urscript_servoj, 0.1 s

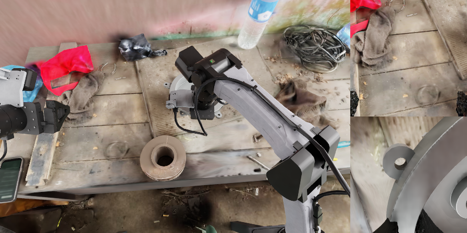R joints 31 129 124 -82 2 -53, 384 -79 120, 7 1 -100, 99 -11 6, 14. L joints 6 78 85 -60 16 10, 350 306 271, 60 -20 -77, -19 -98 10, 94. Camera 109 17 704, 42 -3 -91, -7 -100 0
servoj([0.5436, 2.2442, 2.1689, -1.4338, 0.0319, -0.9214]) # right
rq_move(216) # right
servoj([0.1133, 1.3685, 1.4881, -1.0390, 0.2724, 0.1761]) # left
rq_move(0) # left

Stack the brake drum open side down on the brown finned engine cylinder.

servoj([0.5339, 2.2345, 2.2546, -1.3564, -0.0322, -0.7518]) # right
rq_move(255) # right
servoj([0.0709, 1.3934, 1.4068, -0.7949, 0.4009, 0.2039]) # left
